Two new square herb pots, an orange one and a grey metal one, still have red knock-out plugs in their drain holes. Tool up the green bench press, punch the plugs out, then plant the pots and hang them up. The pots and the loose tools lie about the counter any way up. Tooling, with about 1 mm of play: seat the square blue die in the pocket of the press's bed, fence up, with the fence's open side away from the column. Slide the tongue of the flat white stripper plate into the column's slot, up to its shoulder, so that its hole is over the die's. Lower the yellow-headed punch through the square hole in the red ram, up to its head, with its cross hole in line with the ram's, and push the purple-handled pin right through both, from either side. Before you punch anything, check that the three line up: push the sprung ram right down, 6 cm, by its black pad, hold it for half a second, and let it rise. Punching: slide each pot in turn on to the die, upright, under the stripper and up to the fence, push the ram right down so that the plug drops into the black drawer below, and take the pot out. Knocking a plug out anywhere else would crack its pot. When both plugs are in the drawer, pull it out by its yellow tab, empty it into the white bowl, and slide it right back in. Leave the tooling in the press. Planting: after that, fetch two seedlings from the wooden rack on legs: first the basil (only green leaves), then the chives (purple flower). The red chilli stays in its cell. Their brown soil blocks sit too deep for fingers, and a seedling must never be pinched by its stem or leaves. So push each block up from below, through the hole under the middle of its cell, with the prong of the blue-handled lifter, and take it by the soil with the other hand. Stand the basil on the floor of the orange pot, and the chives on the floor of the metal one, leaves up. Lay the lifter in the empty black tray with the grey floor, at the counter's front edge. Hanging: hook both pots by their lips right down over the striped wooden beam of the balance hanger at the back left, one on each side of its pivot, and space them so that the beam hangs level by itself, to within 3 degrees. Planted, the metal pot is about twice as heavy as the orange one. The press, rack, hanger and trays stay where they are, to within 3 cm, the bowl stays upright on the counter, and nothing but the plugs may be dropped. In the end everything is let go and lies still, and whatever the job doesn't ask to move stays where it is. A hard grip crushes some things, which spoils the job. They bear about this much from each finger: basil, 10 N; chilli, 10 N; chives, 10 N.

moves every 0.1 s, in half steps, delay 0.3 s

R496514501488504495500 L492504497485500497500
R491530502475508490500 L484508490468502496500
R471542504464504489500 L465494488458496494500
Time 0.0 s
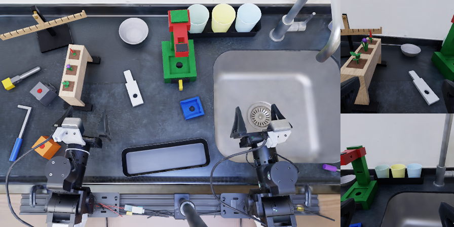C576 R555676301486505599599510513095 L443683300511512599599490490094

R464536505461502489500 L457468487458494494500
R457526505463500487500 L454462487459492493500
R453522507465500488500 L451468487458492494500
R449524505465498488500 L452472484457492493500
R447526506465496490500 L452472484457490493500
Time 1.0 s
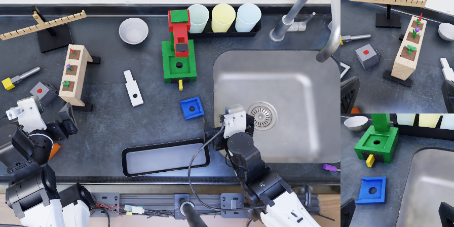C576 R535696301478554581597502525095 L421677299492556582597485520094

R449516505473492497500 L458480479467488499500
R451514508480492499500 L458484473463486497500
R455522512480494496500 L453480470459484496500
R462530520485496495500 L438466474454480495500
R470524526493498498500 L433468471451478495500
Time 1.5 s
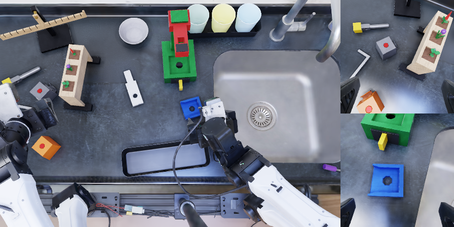C576 R524703302478572566595501531095 L410672297487575565593486534094

R478504524 L443476468449480494500
R478486524507500508500 L453476464455482494500
R480476523508500509500 L464480465461484494500
R482476519507500508500 L475486471472488495500
R483478517505500506500 L483490478480492496500
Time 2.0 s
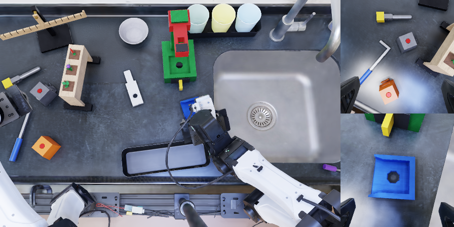C576 R521712303481580558594498533095 L397666298483588545588493547094

R483480517505500506500 L488490484487494498500
R488482516505500506500 L488488489490494498500
R492490509 L488488492492496499500
R497496503 L488486495492496499500
L488488495492496499500
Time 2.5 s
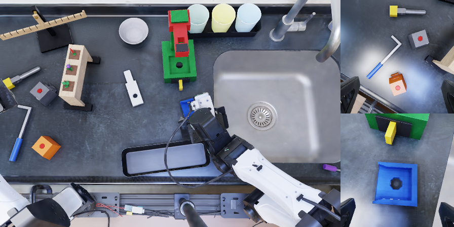C576 R520710305479578559594500533095 L391663297483593533585497552094

L489488494494496500500
L494492490494496500500
L497494487494496500500
L499494487494496500500
L499494487494496500500
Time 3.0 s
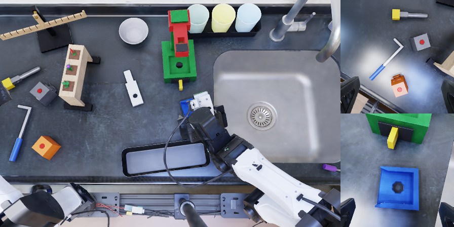C576 R519709305478577560594501534095 L389661299482593532585498553094

L499496487494496500500
L501496489496496498500
L499496490
L499498493
L499500496
hold
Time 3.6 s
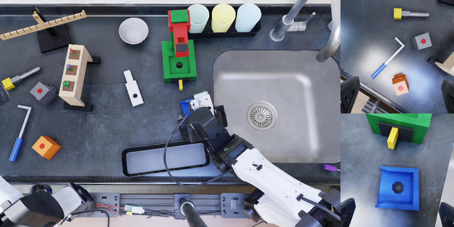C576 R519709305478577560594501534095 L389661298481593531584499554094

hold
hold
hold
R512482492494486502500 L520504514510514499500
R524464485490470506500 L539508527520528499500
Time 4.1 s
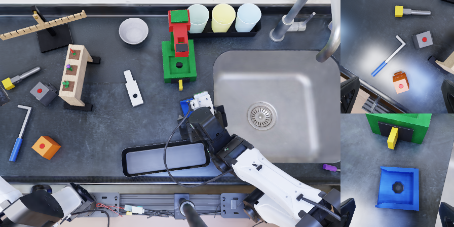C576 R519709305478577560594501534095 L389661297482594529584499555094

R538440483494466511500 L557516530526536499500
R540432476499462511500 L572512531531542497500
R533448468499462508500 L570502535534542500500
R530456461501464507500 L574500536534542500500
R529454457505466506500 L578502535534544497500
R527448458509468508500 L580504534533544495500
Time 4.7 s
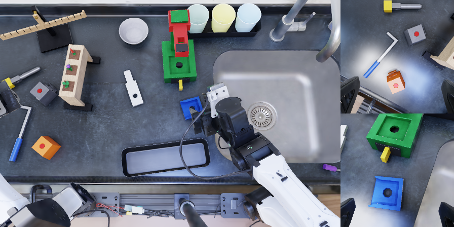C576 R527697309467572561591508540095 L395665297488593535588494547094

R527440458517472507500 L580502531534544497500
R527440458520476504500 L583500531534544497500
R526444456520478504500 L583500529534544497500
R527440461523482502500 L592500529539548496495
R526440466526486499500 L599504528540550494495
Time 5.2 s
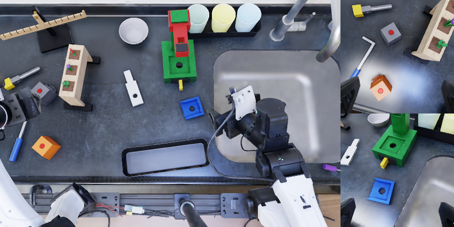C576 R537684306457562566587508549095 L407669299499588547595486529094

R511462470519486497500 L582498527536542495500
R493484474509486498500 L583494529537544494500
R484504479500486500500 L587494530540546494500
R486510483494488500500 L579496524536540495500
R487510485494490500500 L586494523537544494500
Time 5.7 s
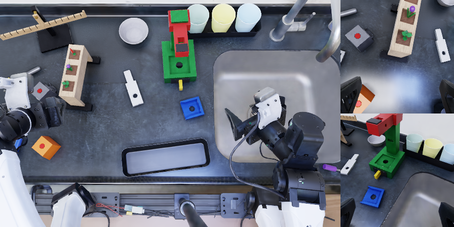C576 R545670303457548576587499550095 L421672300514582556598479507090

R487512485494492500500 L590492525541546496500
R492508488497494500500 L578492523536540495500
R495506491 L584492520539542493500
R495504494 L588490522542542490500
R497504497 L580490518537538491500
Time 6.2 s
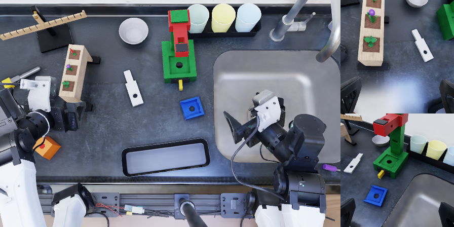C576 R544670302454548574585499553095 L435676302529574561596476485090

L585488516539540490500
L589482520542542487500
L581484514536536490500
L586484513538538488500
R501504502 L591482514542542487500
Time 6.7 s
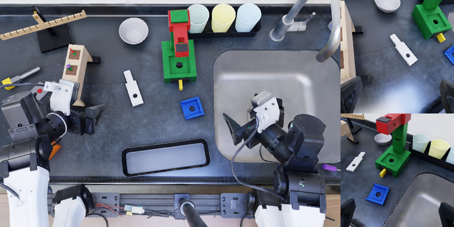C576 R544671301453549573584499555095 L447679304543564563590476464090

R501504502 L579484508538538488500
R501504502 L585486506536540487500
L590484509541542486500
L578488504534536487500
L578490501534538487500
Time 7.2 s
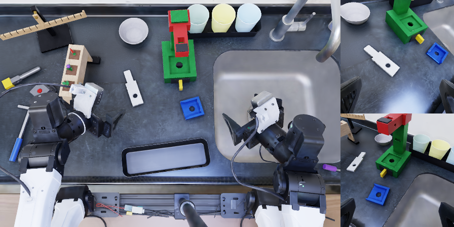C576 R543671301452549573584499555095 L460681305558555561580478444090

L582482503538540486500
L598488497541548486500
L600492493541550486500
L595486494546548486500
L593482494549548486500
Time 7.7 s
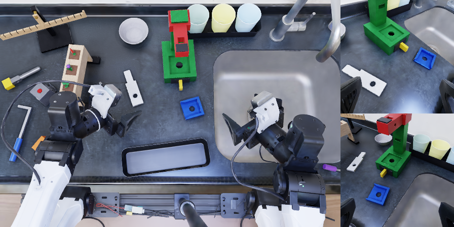C576 R543671301452549573584499555095 L473684307571545554567483427090

L583492492546544486500
L572500488544538486500
L556512486539532487500
L549518484538530488500
L544518483538528488500
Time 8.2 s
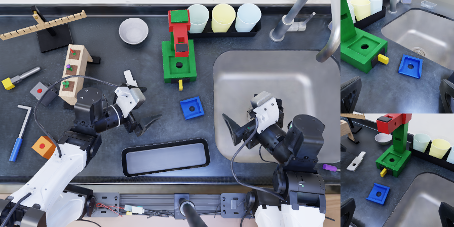C576 R543671301452549573584500555095 L489690308584535541547490412090

L542520482536526487500
L541524480532526488500
L538526480531524489500
L533504480528522489500
L531498484526518491500
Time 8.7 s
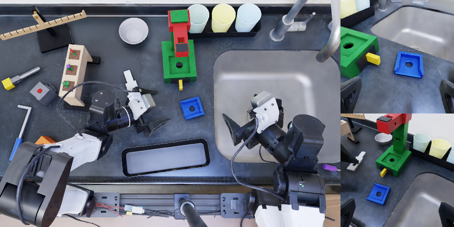C576 R543671301452549573584500555095 L495702308588532536539494408090

L532494488523516490500
L533502490520516493500
L532500494518514493500
L526484496519512491500
L526482493518512493500
